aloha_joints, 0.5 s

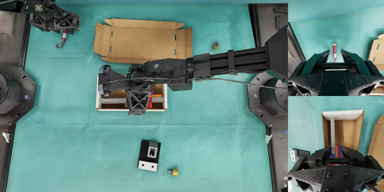R joints -1 28 2 9 44 -8, -7 39 31, -10 27 -96, 99 2 -10, 33. L joints 50 2 45 10 34 -44, 248 288 19, 18 -2 -98, -9 -100 1, 45. Camera -130 9 684, 20 -2 -98, 1 -100 2
[0.880, 0.040, 0.781, 0.176, 0.599, -0.759, 0.60, -0.022, 0.489, 0.044, 0.166, 0.772, -0.143, 0.44]

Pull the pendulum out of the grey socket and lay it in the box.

[0.883, 0.040, 0.787, 0.176, 0.600, -0.759, 0.59, -0.027, 0.508, 0.065, 0.170, 0.753, -0.143, 0.00]
